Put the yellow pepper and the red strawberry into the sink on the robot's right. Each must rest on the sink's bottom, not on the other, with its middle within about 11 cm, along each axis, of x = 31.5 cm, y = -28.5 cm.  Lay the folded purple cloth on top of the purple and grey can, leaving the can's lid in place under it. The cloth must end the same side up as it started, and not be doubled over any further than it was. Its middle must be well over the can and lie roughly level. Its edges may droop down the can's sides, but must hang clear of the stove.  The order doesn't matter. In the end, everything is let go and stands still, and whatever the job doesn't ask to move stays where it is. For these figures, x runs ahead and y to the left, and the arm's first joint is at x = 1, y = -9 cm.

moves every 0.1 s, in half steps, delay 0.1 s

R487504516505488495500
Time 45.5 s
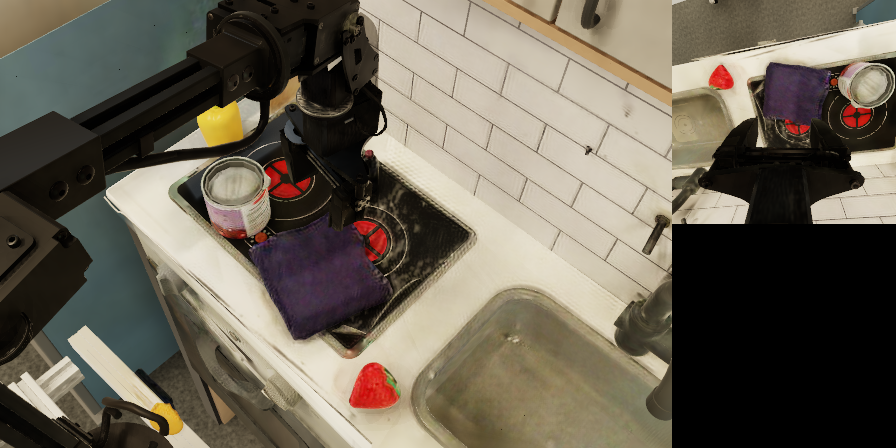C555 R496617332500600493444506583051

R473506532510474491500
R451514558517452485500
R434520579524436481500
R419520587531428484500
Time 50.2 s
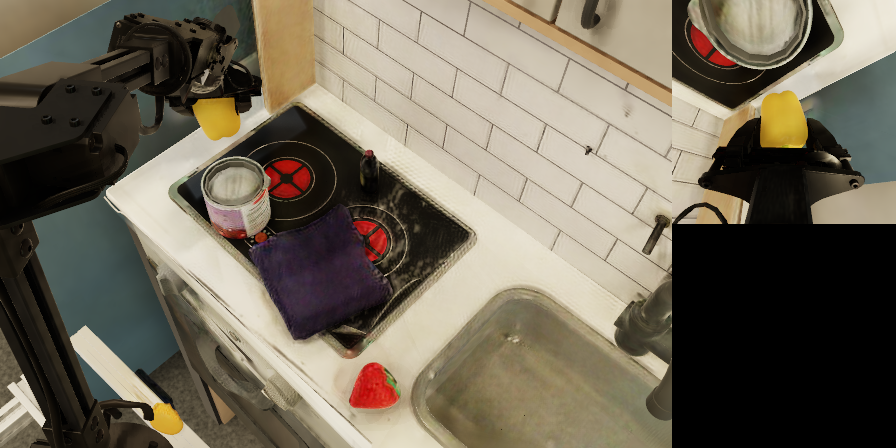C555 R468634376496586551400500492043

R504500493
R504500493
R503500495
hold
hold
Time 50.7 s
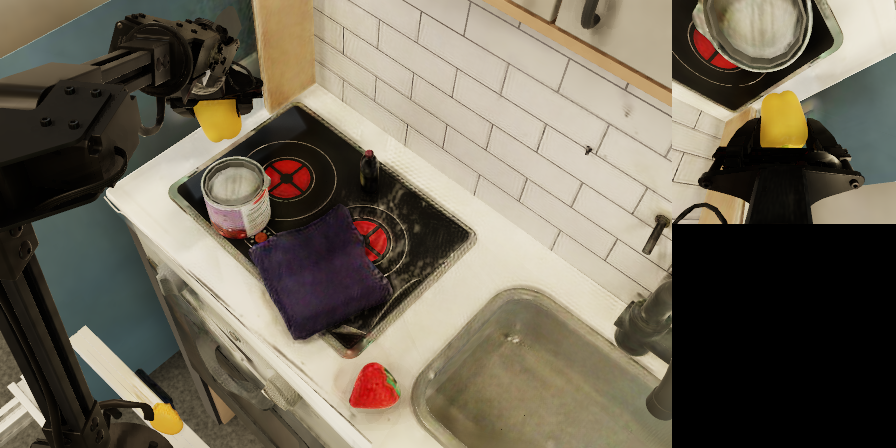C555 R468634375496587550400500493043

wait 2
R512484491
R522466482500502502490
R557456463503512503490
R585454443502518501490
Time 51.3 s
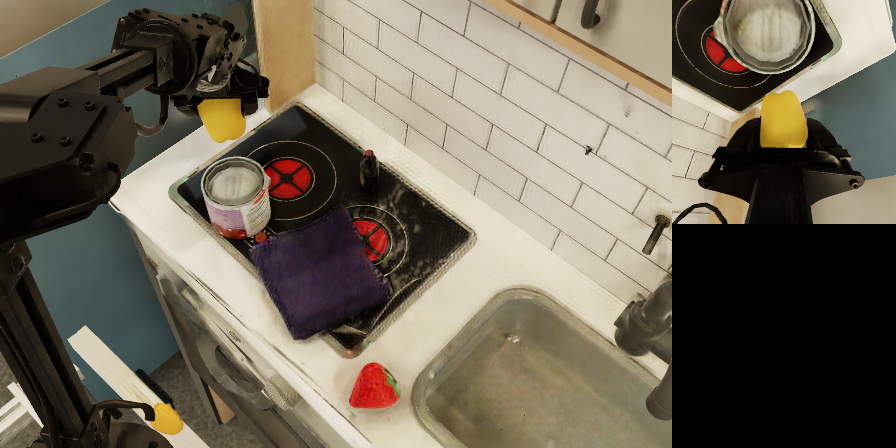C555 R472629371496587549400498495043

R604476430502530501490
R612496428505538503490
R614516423503540503490
R616518423502542501490
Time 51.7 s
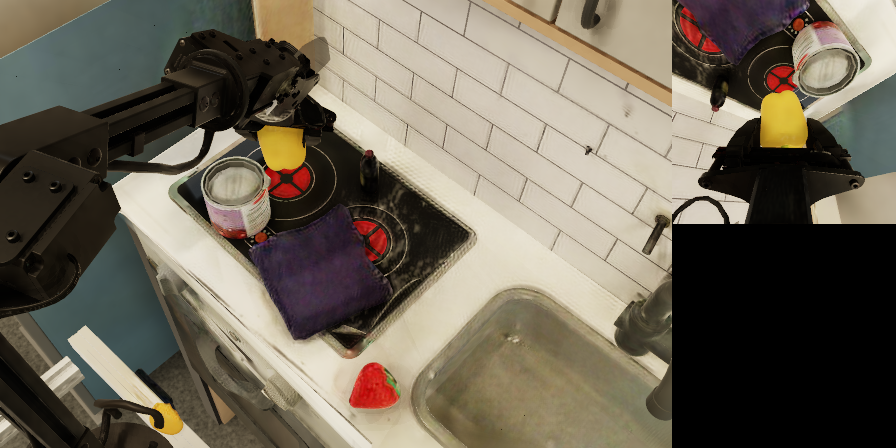C555 R489628358502587548401495513043

R618518422502544500490
R616520423502544500490
R616520421502544501490
R615522419502544501490
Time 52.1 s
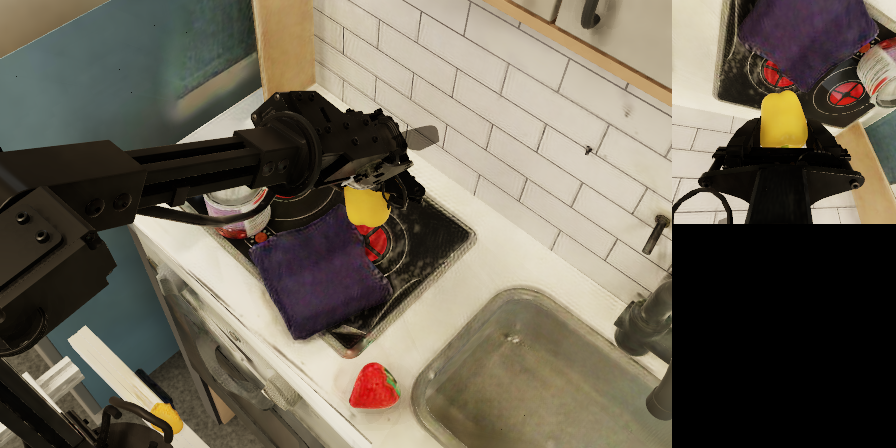C555 R509630344514587548408494539043

R615528417502546501490
R617526418502546500490
R617526418502544500490
R615526419502542500490
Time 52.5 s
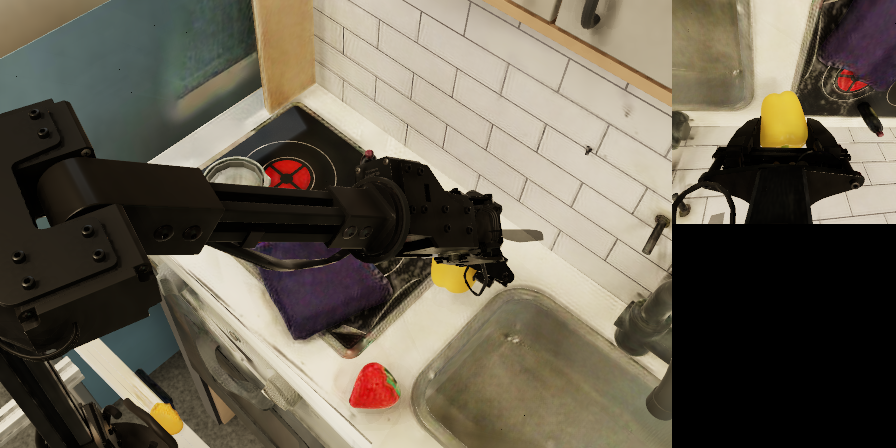C555 R532635327527587542425491566043

R602544424500536500490
R590558431500532500490
R558580452500520502490
R535594468500510500490
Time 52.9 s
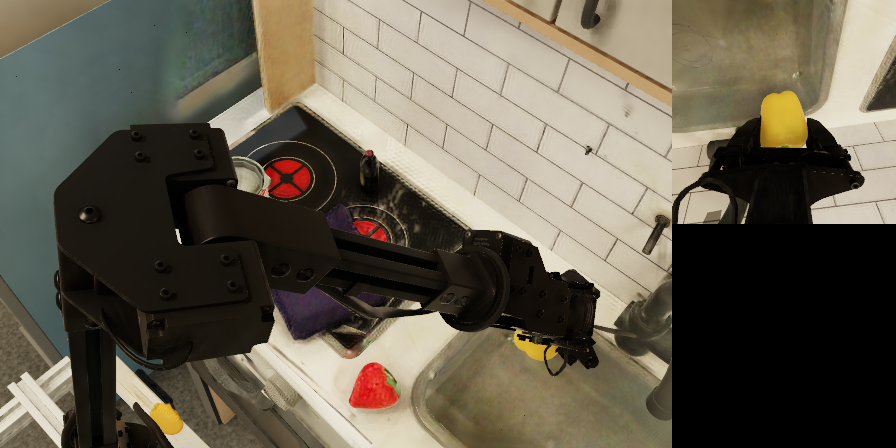C555 R547643316534586538439490578043

R516582481
R507566488
R504548493
R503540495
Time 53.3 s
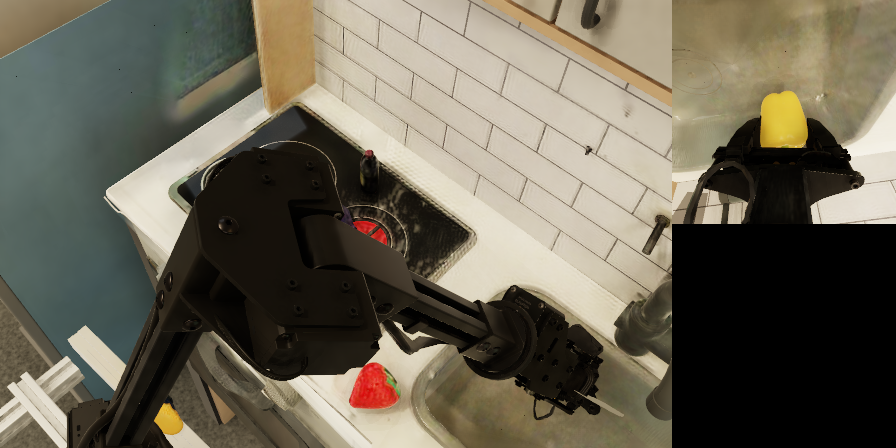C555 R550657313534586537441489580043

R503526497496500501514
R503514497496500501509
R503506497498500499507
R506502499
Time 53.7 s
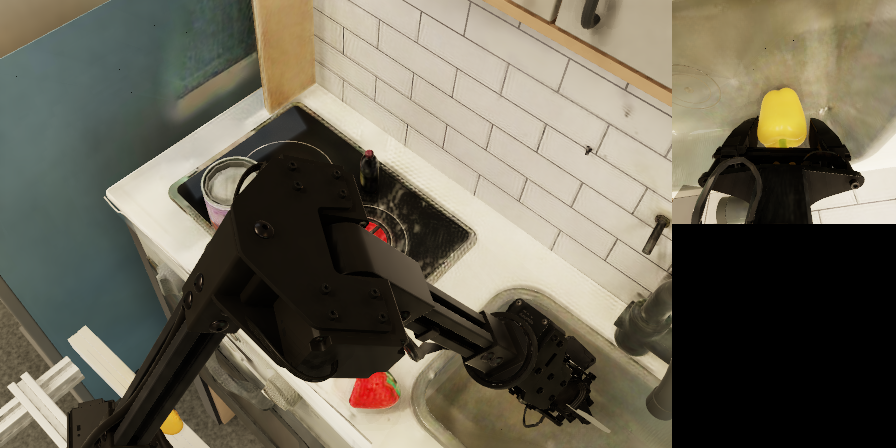C555 R549660312533587537440489580050

R506502499
R504502499
R504502499
hold
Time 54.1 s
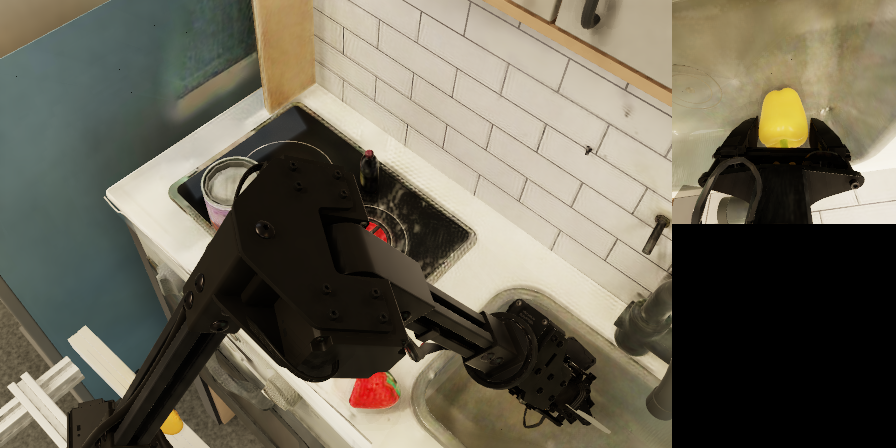C555 R550660312534587536441490580050

hold
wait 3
R494482493
R484464487
R475438484
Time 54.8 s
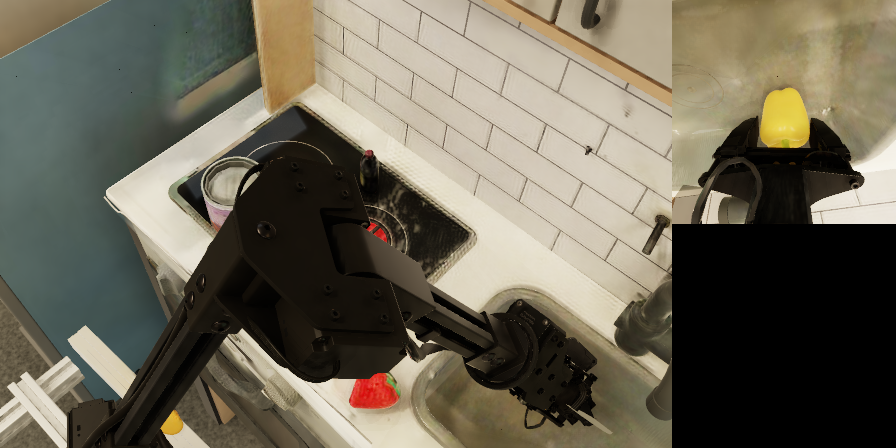C555 R549659311535587535441491580050

R467420486502498500500
R458426498499496504500
R451440509494496508500
R419450504482490517500
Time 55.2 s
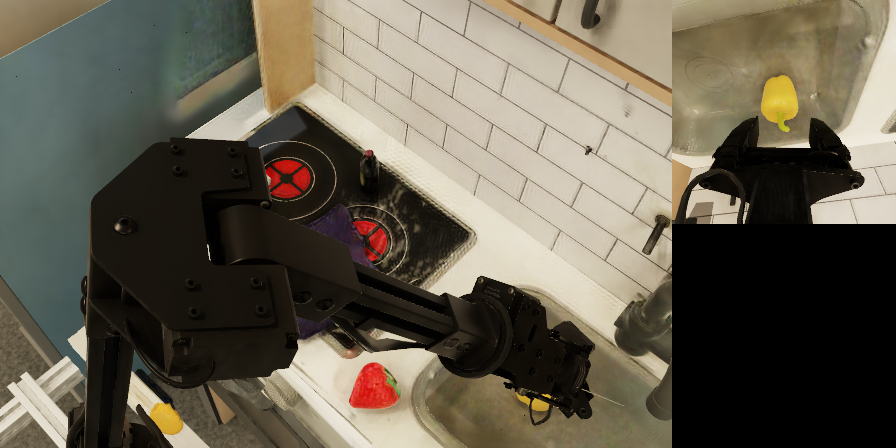C555 R543646308533589533442492581050

R387454496472484526500
R375454489466482527500
R377456486464482528500
R391470487467484525500
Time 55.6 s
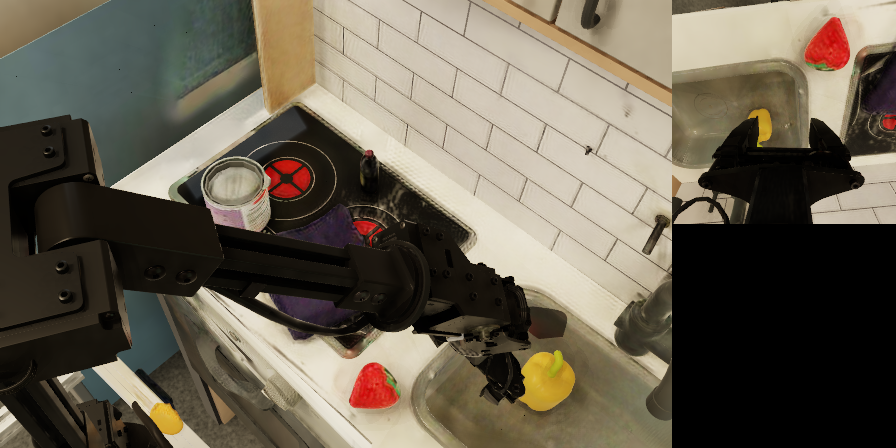C555 R524639306514598517437496577050

R408482487470486518500
R438502491480490511500
R462514497489492507500
R483512496493496504500
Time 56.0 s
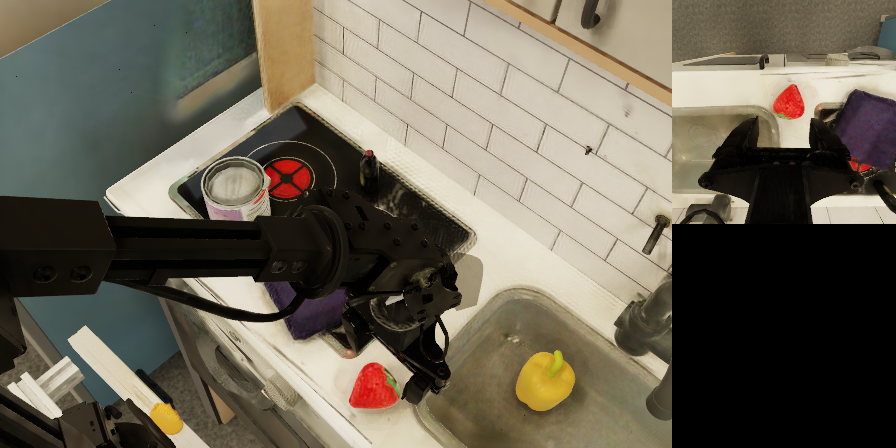C555 R509637304502600501431500572050

R489506497
R493502498
R493502498
R493502498
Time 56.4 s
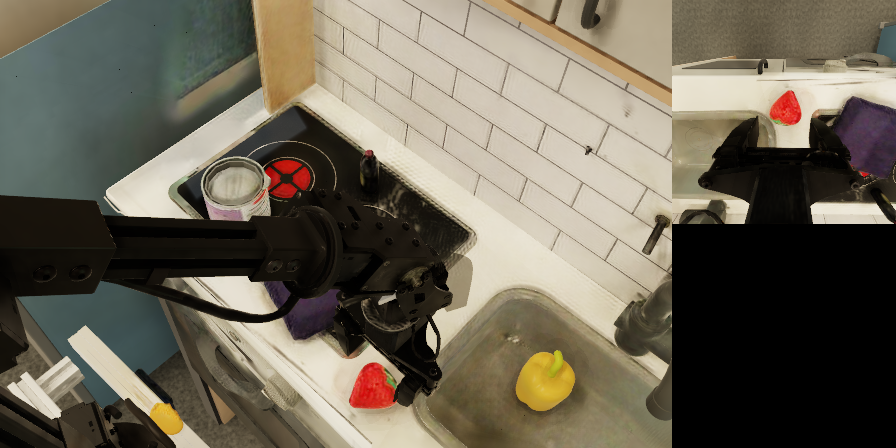C555 R508637304501600500431501572050

R493502498
R495502497
hold
hold
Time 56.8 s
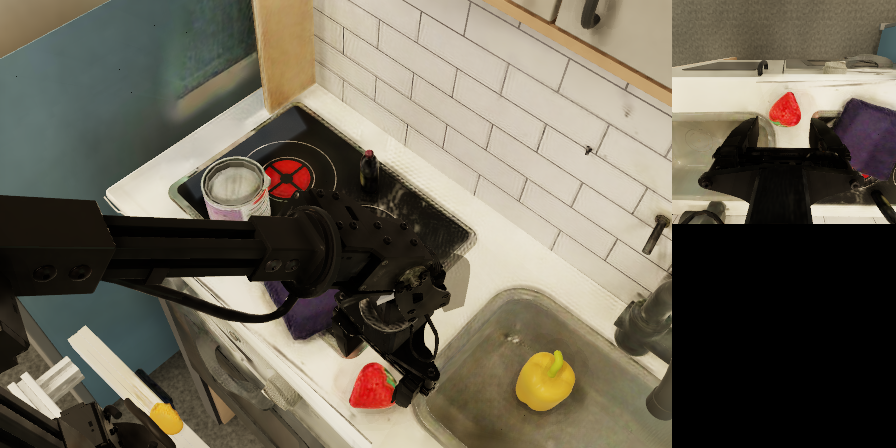C555 R507637304501600499431501572050

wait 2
R498516500502500501500
R499534502503500503500
R499540502
R498540500
R498538500
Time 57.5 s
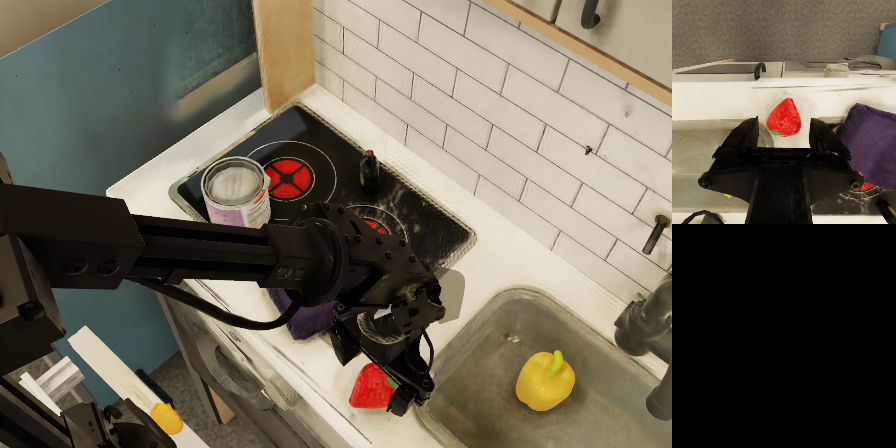C555 R507644304500600499431501573050

R498536500
R500532500
R500530500
R498520500500500502475
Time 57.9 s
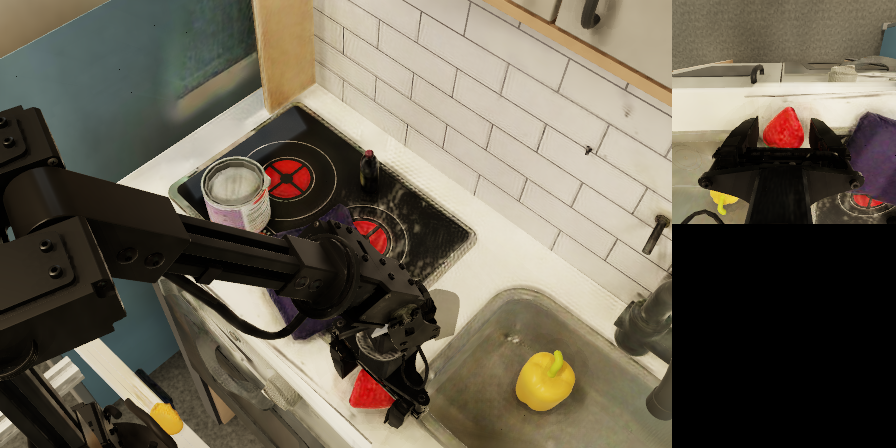C555 R507650304500600499431500573050

R498508500500500502475
R502500501502500500485
R500502502502498500487
R500502502502498501488
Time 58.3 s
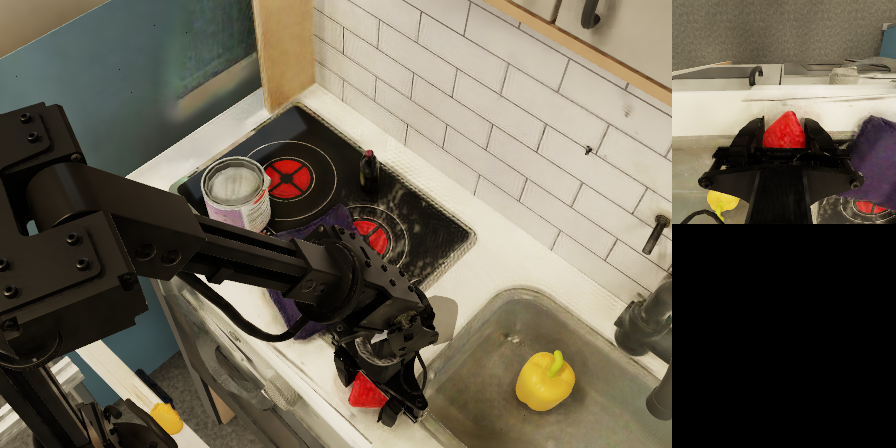C555 R507651304499600499431500573038

R502500501502498500488
R504474501
R506448499501502498490
R506438499
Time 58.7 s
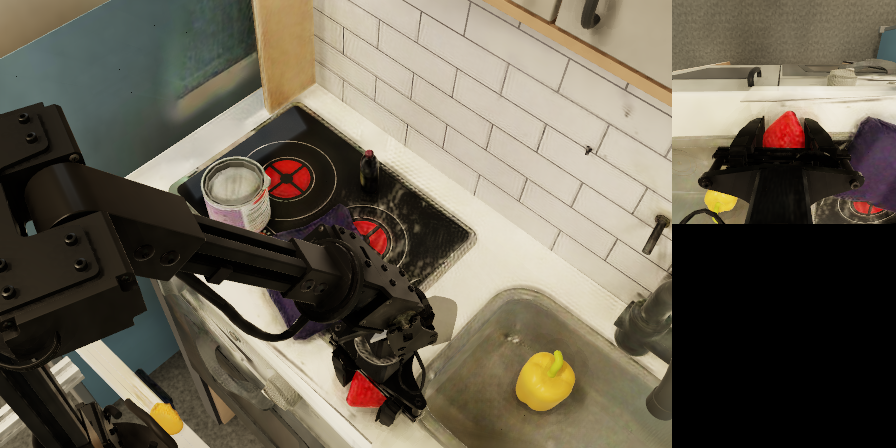C555 R506648304497600499431498572038

R513440501502502493490
R510464499
R506482500
R503492497
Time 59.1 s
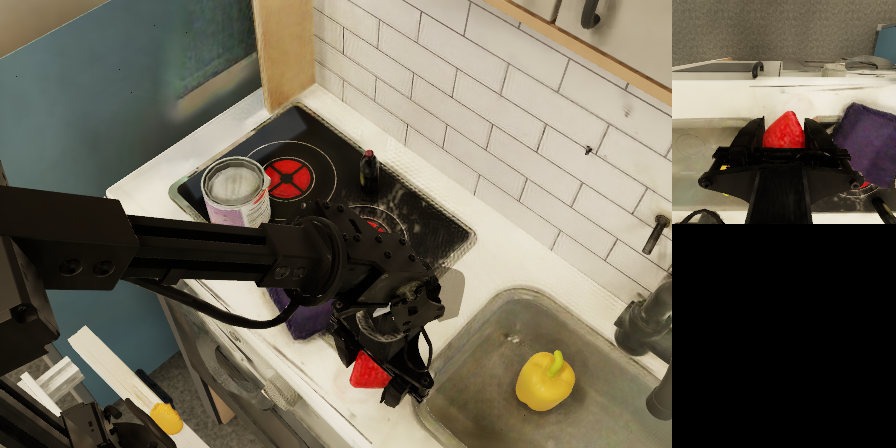C555 R507641304500600500430499572038

R504492499
R504494499
R503494497
R504494499
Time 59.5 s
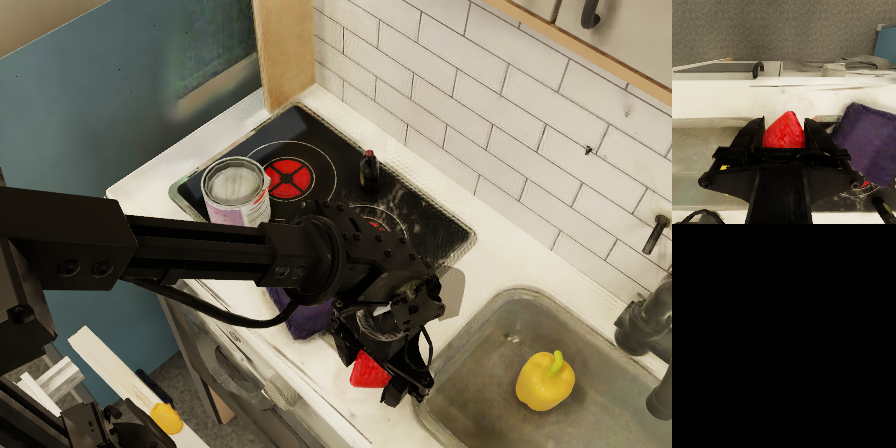C555 R507641304500600500431500572038

hold
hold
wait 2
R522504496
R542510495
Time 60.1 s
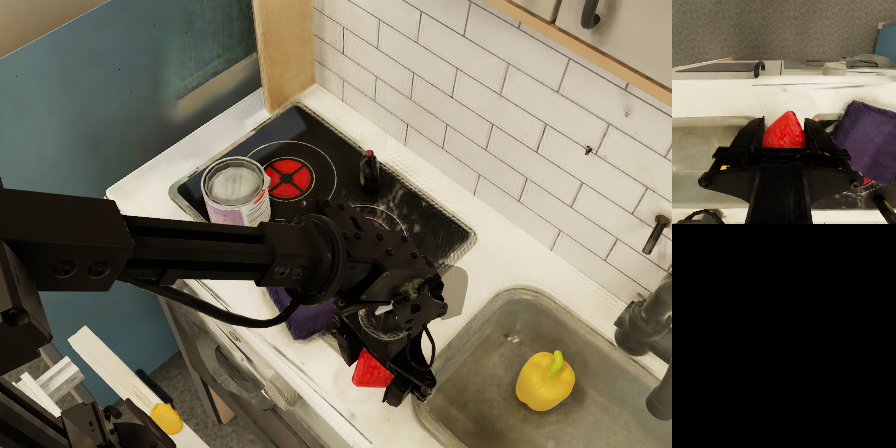C555 R508640304501600501431500573038

R580520490
R604534488497498505490
R605552483
R594570480
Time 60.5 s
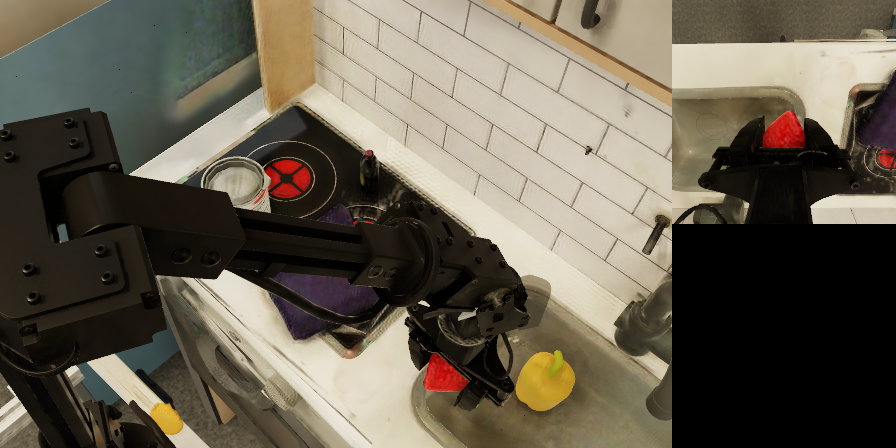C555 R527643303502600501431501573038

R560588483
R535600485500502502490
R510586489
R504566493
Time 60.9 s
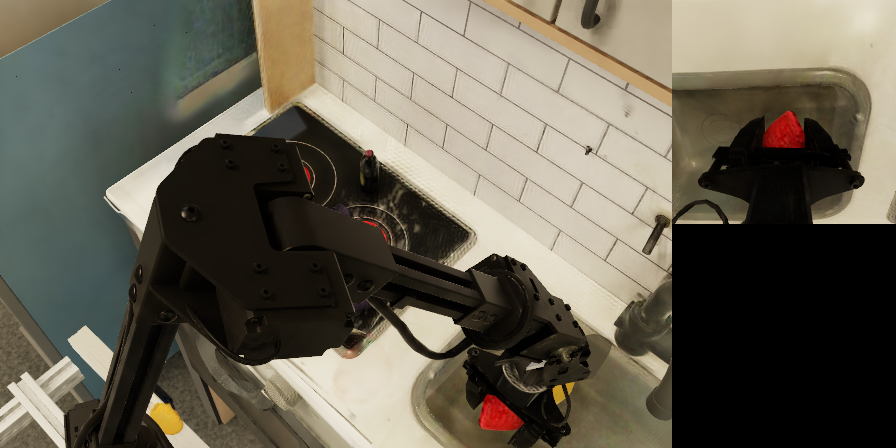C555 R535659299500600499432500573038

R501548498
R500542500
R500526502502498500514
R499512502502498500514
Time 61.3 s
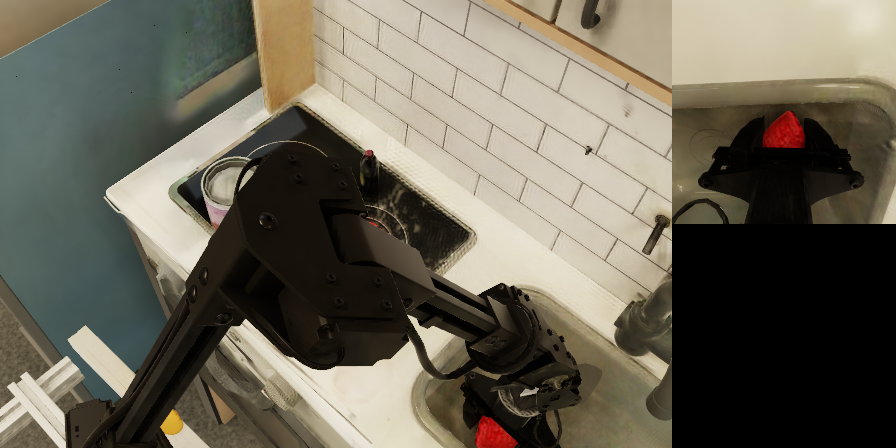C555 R536666299499600499432500573040

R500504502501498498510
R500504502
R500504502
R500504502
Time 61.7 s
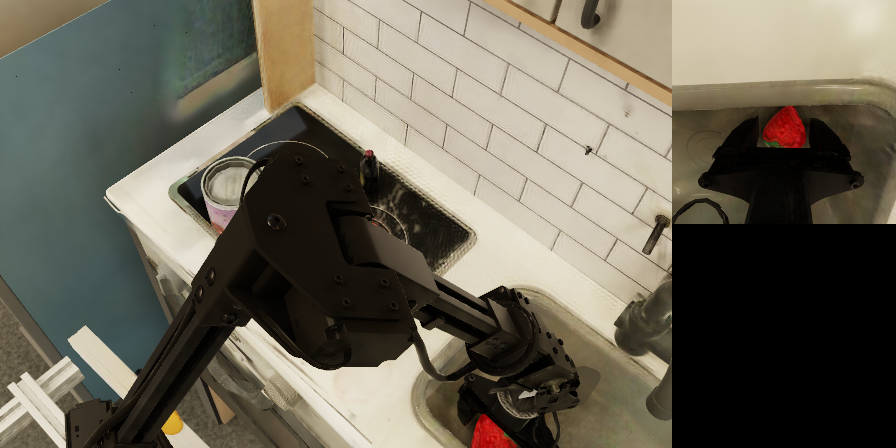C555 R536666299500600500432500573050

R499504502
hold
hold
hold
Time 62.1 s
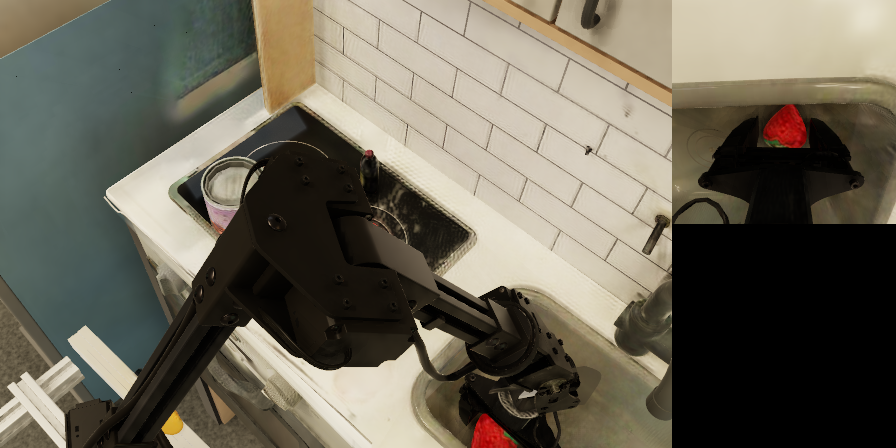C555 R536666299500600500431500573050

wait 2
R500476500
R500454498
R499422502
R497398505
R480398520501504498500
R465404534504506499500
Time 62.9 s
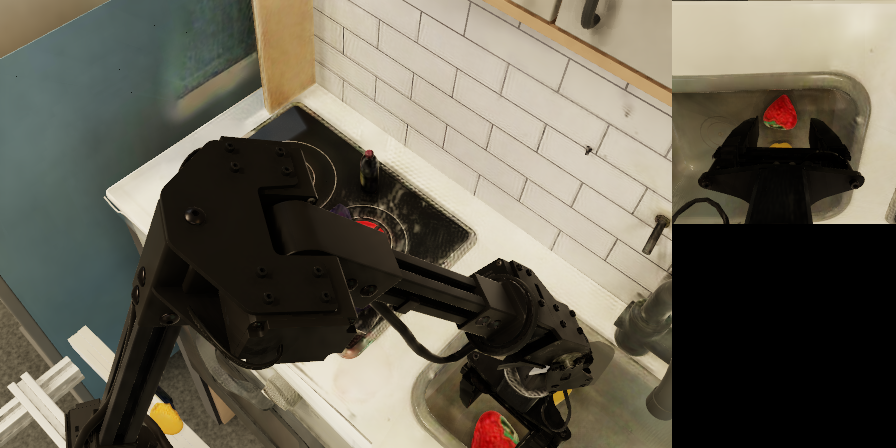C555 R535651300499600501433499574050

R432426557510512506500
R403448574516520513500
R387464581518522514500
R385470581518522514500
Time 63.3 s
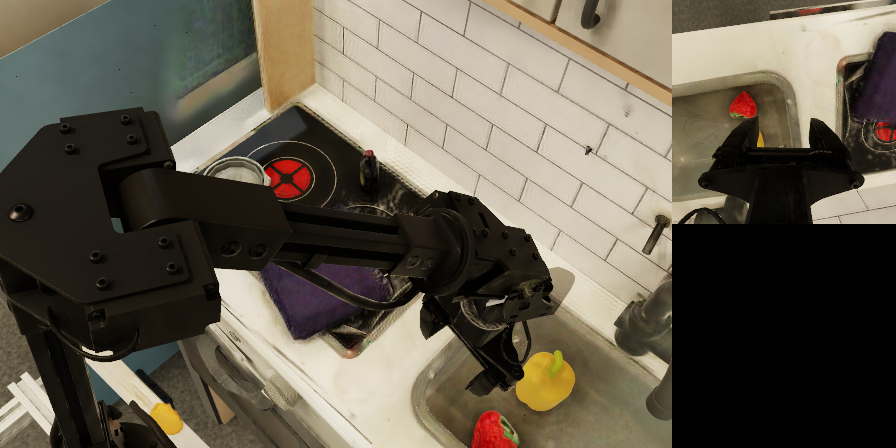C555 R519640313494599511445487583050

R395482572516520513500
R407492565515516509500
R436510541508510506500
R462518522503502505500
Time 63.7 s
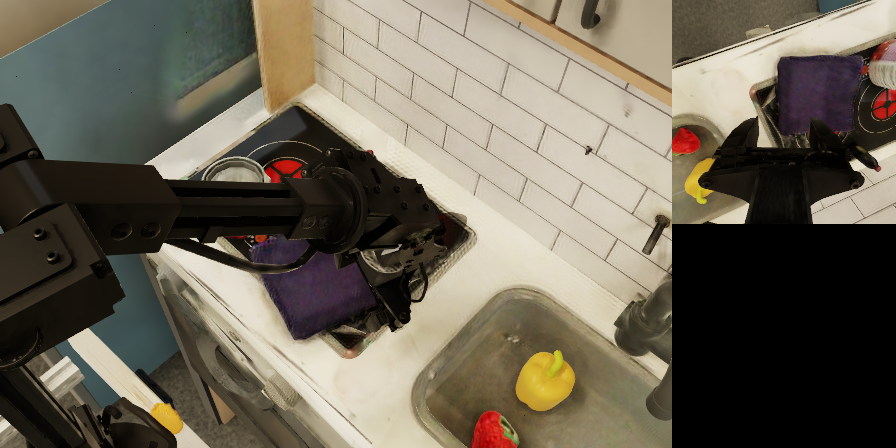C555 R503639324489597521457476587050

R484514508
R492506502
R496502499
R496502499
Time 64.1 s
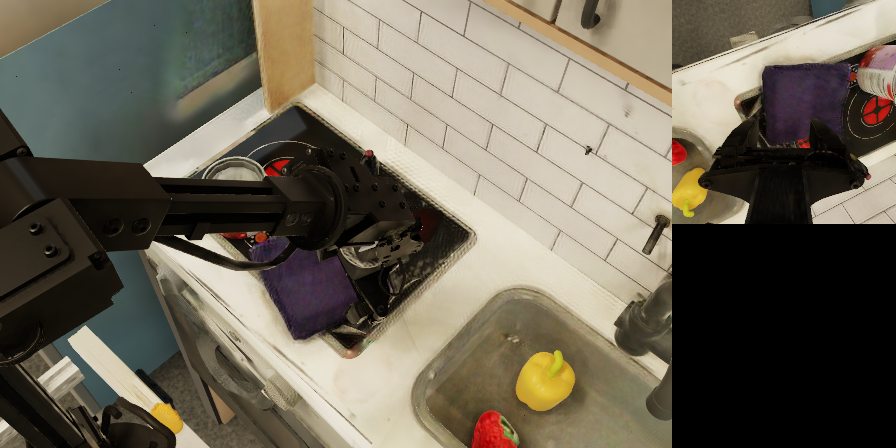C555 R500640326488597523458474587050

R496502501
R496502499
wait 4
R500514500
R500526500
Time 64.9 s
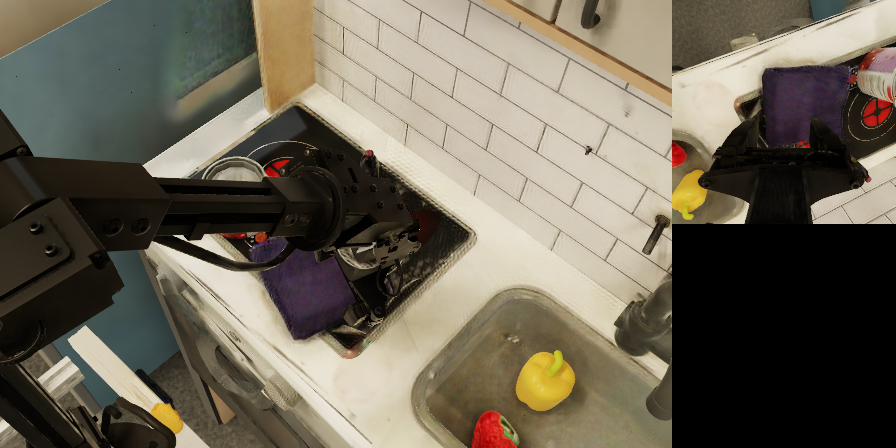C555 R500641326488597523459474587050

R498534499
R497536497498496500500
R500530498
R500526498
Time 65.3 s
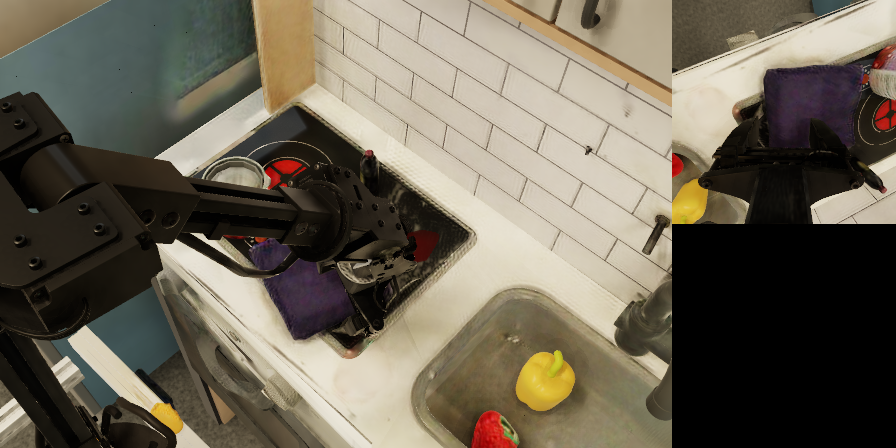C555 R500647326488597523460474588050

R500514498500498500460
R497506497498498500460
R500502498500498498463
R500502498500498500481
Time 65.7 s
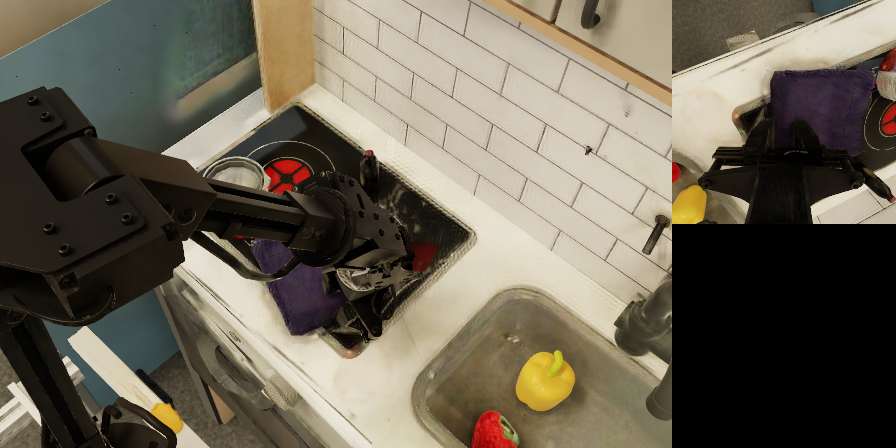C555 R500648326488597523460474588009

R500502500500498500491
R500502498498498500491
R500502498500498500491
R498484500
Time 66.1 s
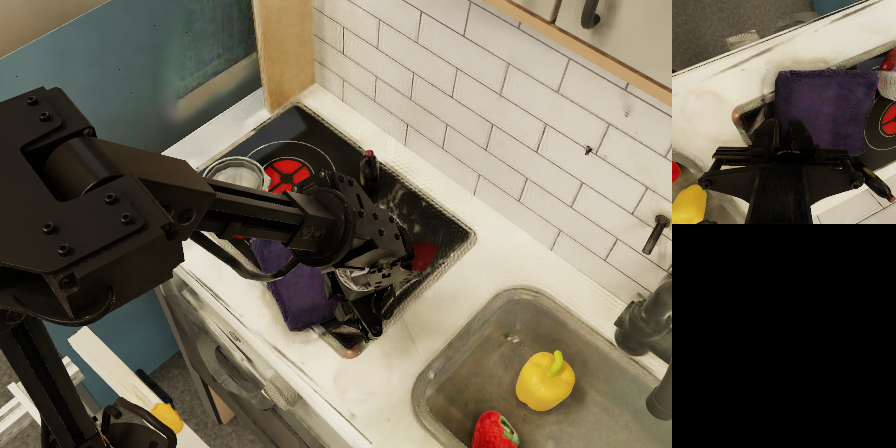C555 R500648326489597523460474588009

R500468500
R501450504500498498491
R504436509
R505442511505498495491
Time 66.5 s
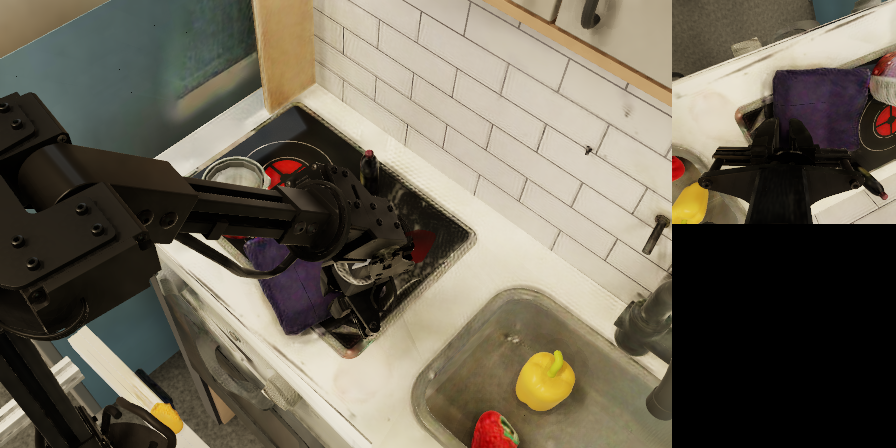C555 R499644325487597521459475588009

R504456507505498495491
R503476503
R503486503
R502490501
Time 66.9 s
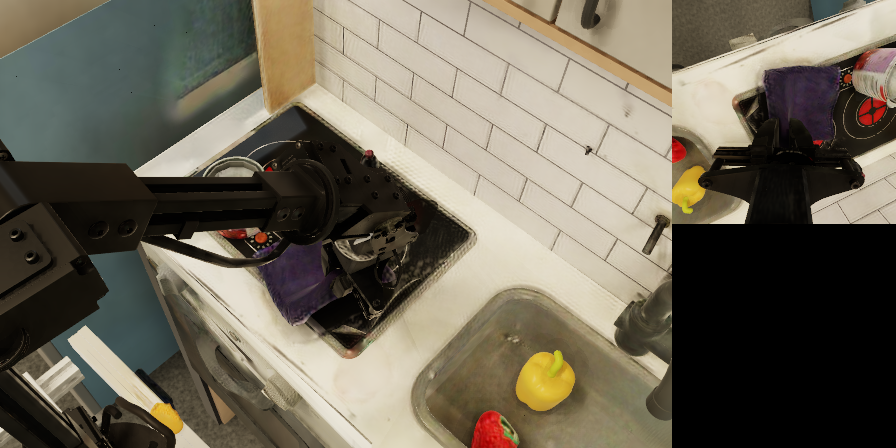C555 R500638326488597523457475587009

R502490501
R502492501
R502494501
hold
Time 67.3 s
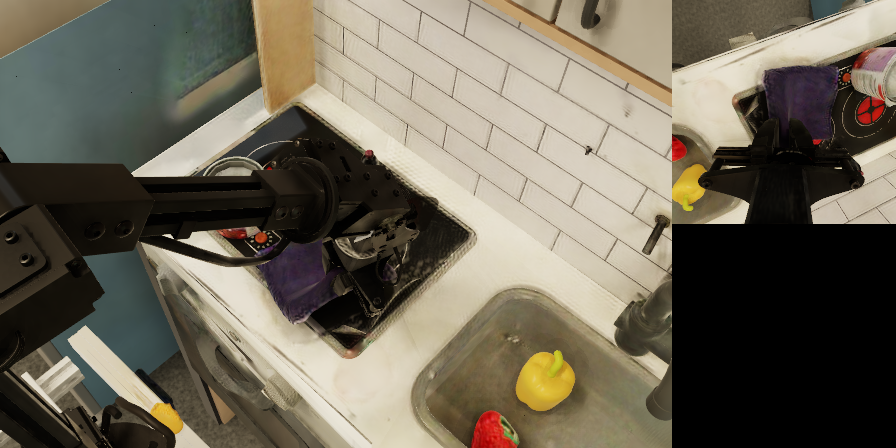C555 R500637326489597523457475587009

hold
hold
hold
hold
R491480513498500500492
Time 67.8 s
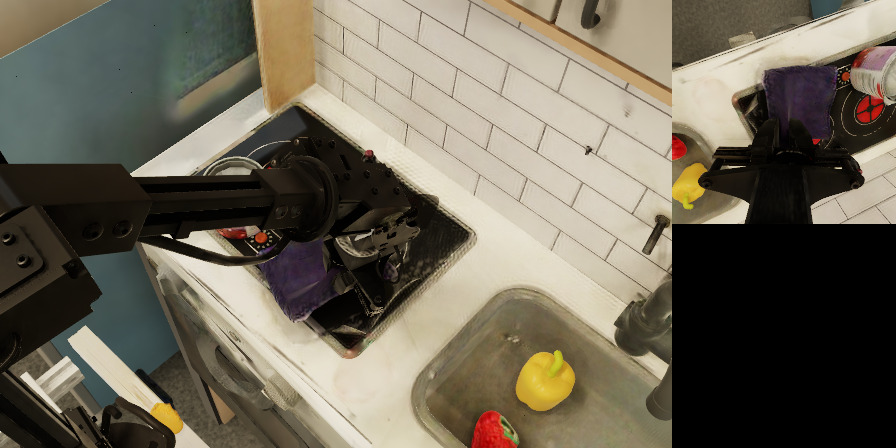C555 R500637327489597523457474587009

R482460525496500499492
R466428546497498497492
R454406561495496495492
R446392572497492495492
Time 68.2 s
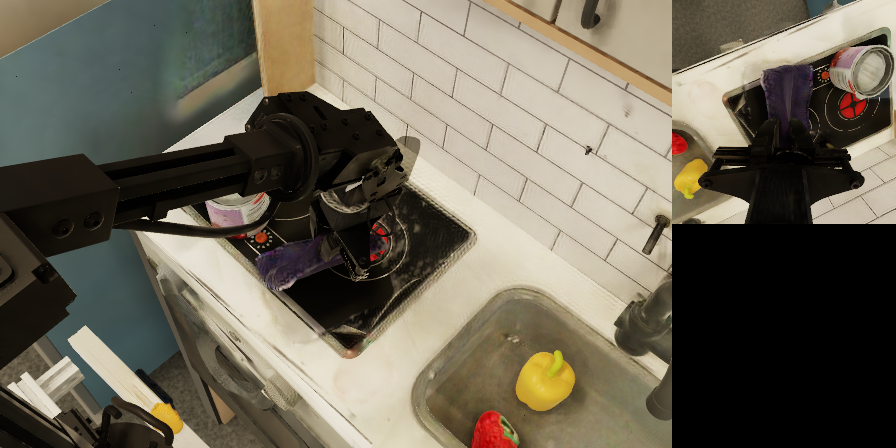C555 R495625333490598518461479590009

R441392575497492495492
R431414584494492493492
R419434593492492494492
R407476596489490497492
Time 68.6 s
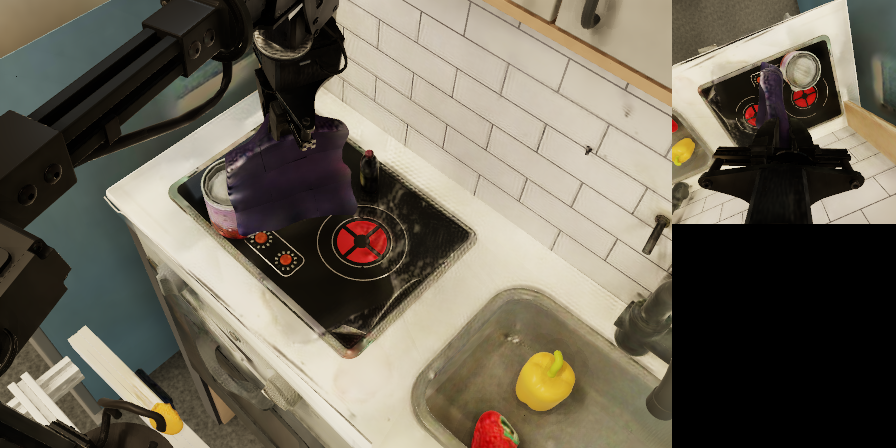C555 R484605349494599515460484590009

R401506596485490498492
R419536570490492501492
R442556546499492502492
R480566503510496506492
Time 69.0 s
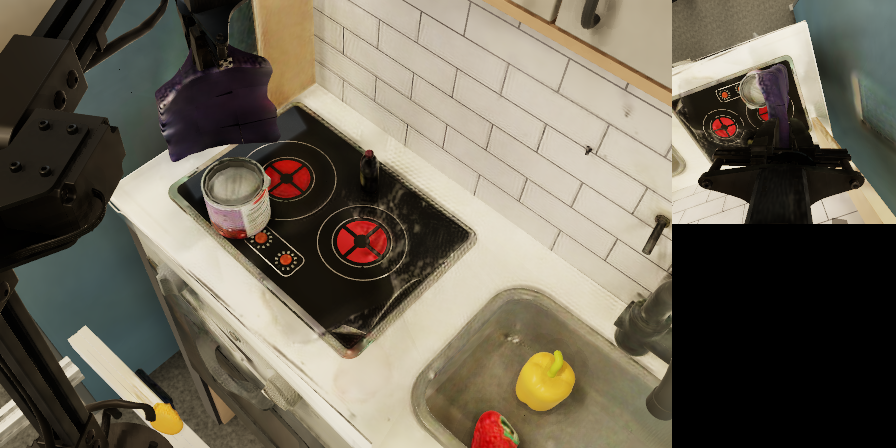C555 R469607363495599511457488589009

R507572469518498512492
R528550439522500515492
R549516425530506513492
R552518429532506512492
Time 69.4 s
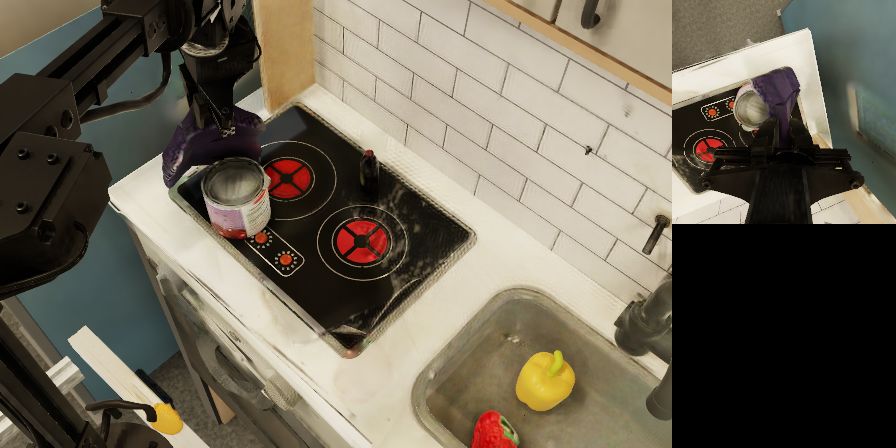C555 R471618354485596524456472585009

R547532434532508512492
R539546444525510510492
R535554452519510510492
R527554468510508508492
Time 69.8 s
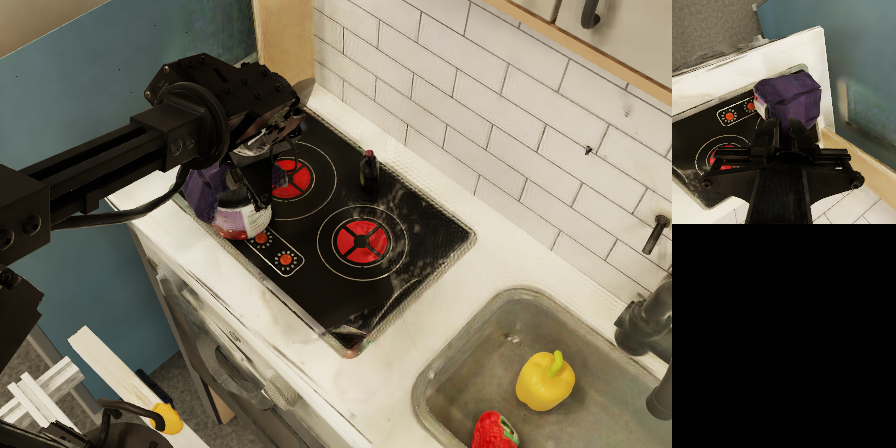C555 R477626344477588542459452578009

R521556476503508503492
R515548486
R509548485496504501492
R506530492496504501527
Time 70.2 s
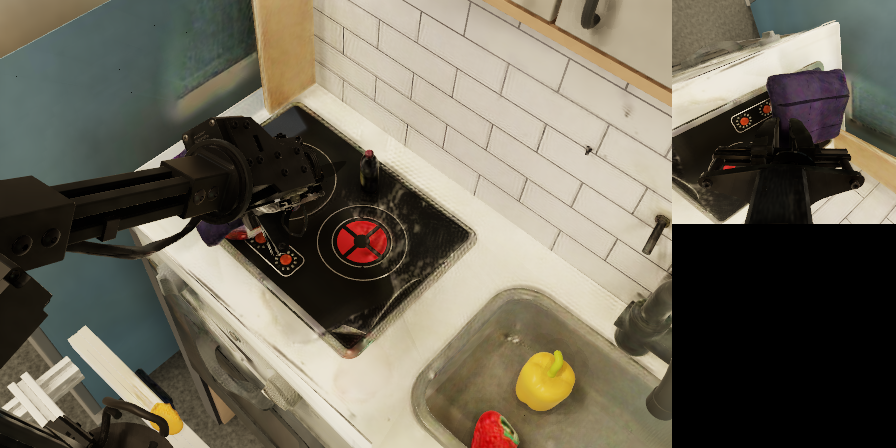C555 R479633341477586545462450577009

R503516495496502501527
R503508497498502500521
R503508497
R503508497
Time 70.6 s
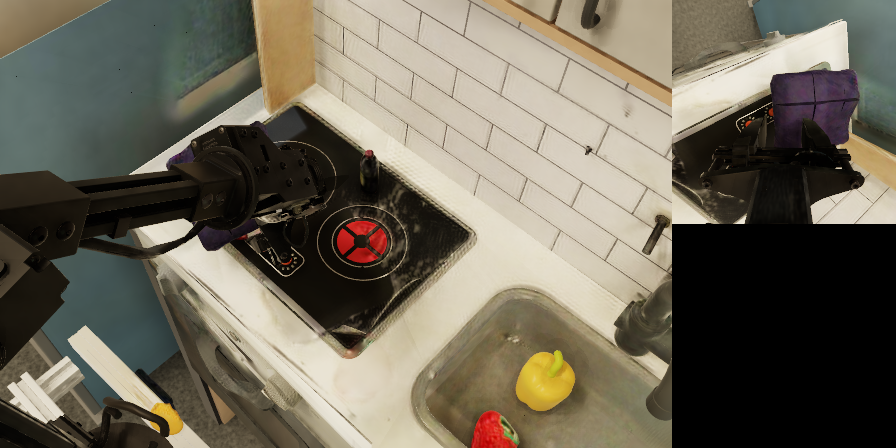C555 R480635341477587544462451578035

R503508497
R503506497
R501504498
hold
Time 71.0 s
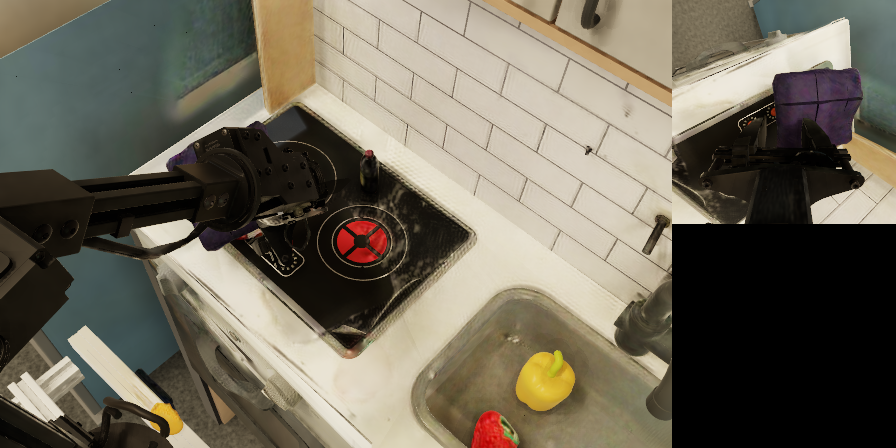C555 R480636340477587544463451579035

hold
hold
R508486482502498500516
R517472463501498498516
R545458441488500493509
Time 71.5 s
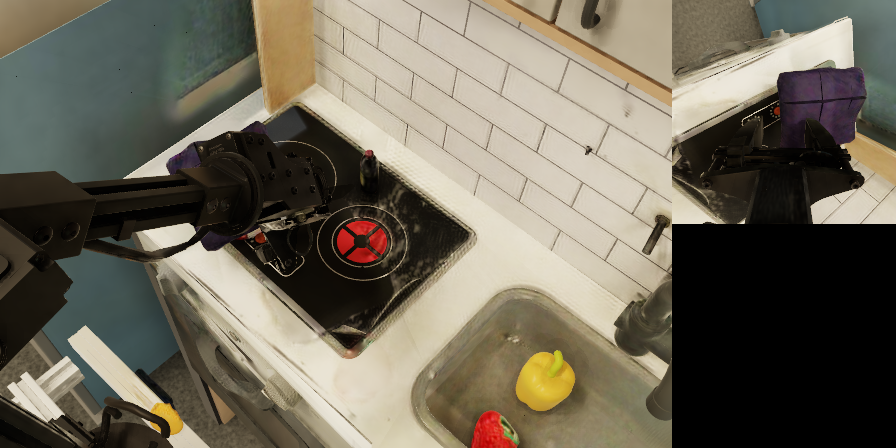C555 R481634337477587543463451579049

R569446433478500487500
R587444438468506481500
R593450443463508478500
R569462462471504485500
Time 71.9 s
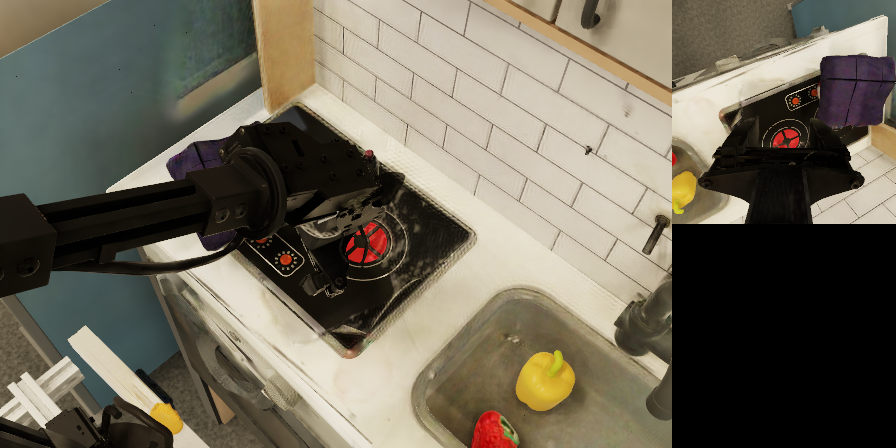C555 R496625324487597523456474586050

R545474476481504490500
R521490486489502497500
R507496494
R501496498
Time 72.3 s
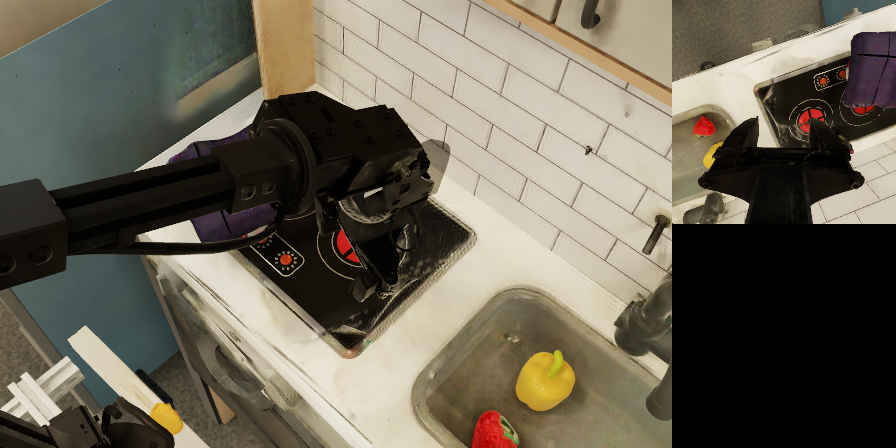C555 R501623321492598516456482588050

R501496498
R501496498
hold
hold
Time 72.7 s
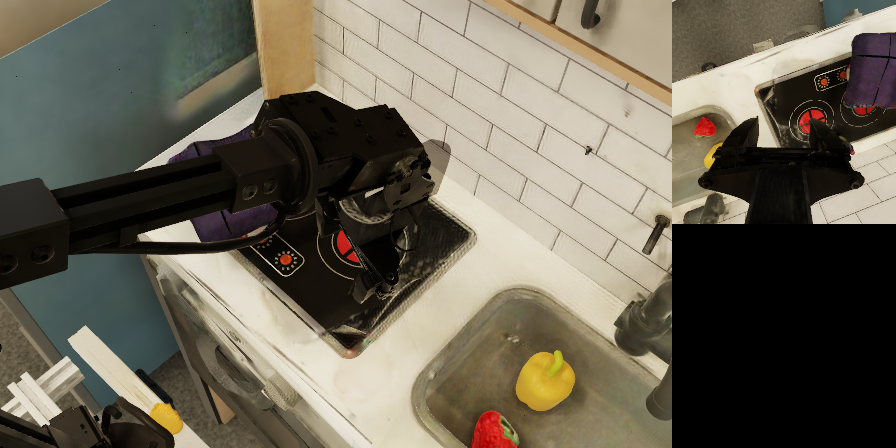C555 R501622321492599515456483588050

hold
hold
hold
hold
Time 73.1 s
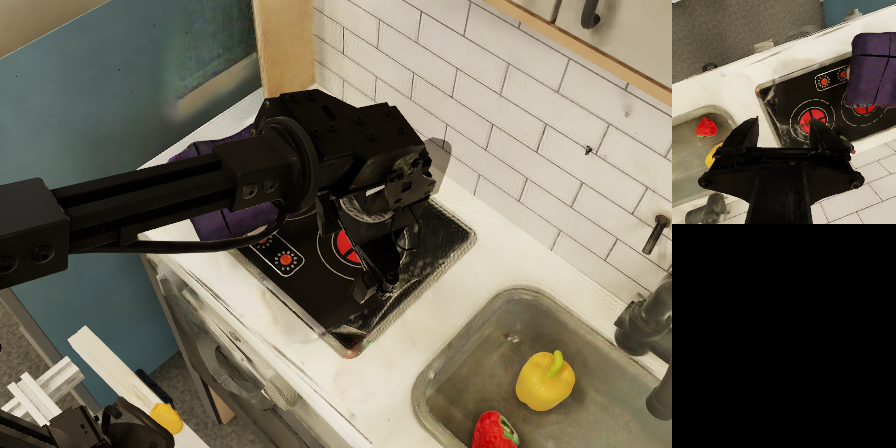C555 R502622321492599515457483588050

hold
hold
hold
hold
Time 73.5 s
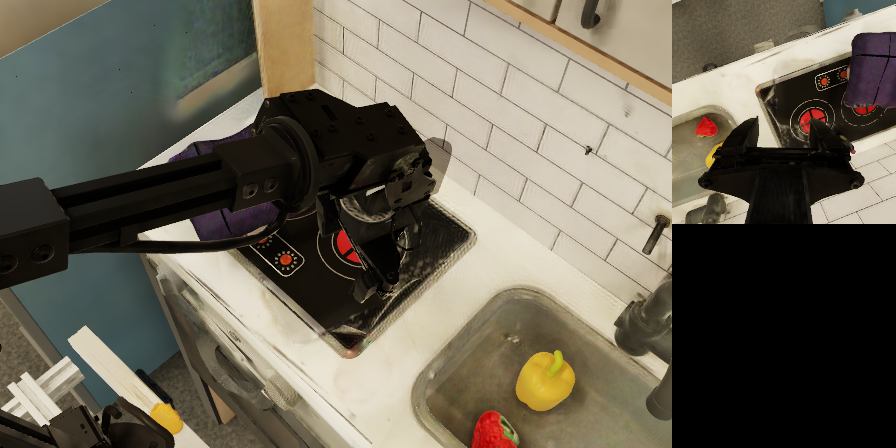C555 R502622321492599515457483588050

hold
hold
hold
hold
